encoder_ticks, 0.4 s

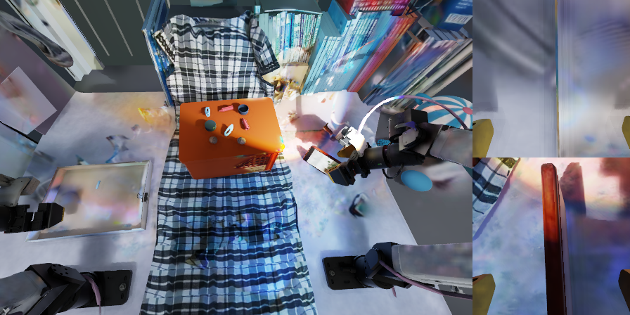R joints -18 90 47 -39 -34 -58, 285 -334 54, 28 49 -82, 71 -68 -16, 94. L joints 52 84 39 -38 11 49, 173 508 22, 24 -2 -97, 3 -100 3, 94. Camera 48 -1 561, 47 -5 -88, -5 -100 3
1848,3068,2580,1607,1663,1384,94,2639,3004,2493,1621,2176,2606,94

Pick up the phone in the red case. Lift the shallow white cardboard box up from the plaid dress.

1848,3065,2583,1609,1667,1383,94,2638,3005,2493,1622,2176,2604,94
